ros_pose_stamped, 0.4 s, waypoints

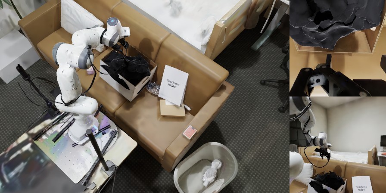R 593 196 521, 24 10 -97, -3 99 10, 84. Camera -217 -725 1993, 35 30 -89, 65 -76 0
pose: {position: {x: 0.5933, y: 0.1958, z: 0.5211}, orientation: {x: -0.009, y: 0.991, z: 0.051, w: 0.120}}
gripper: {position: 0.0836}

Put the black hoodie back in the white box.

finished: true
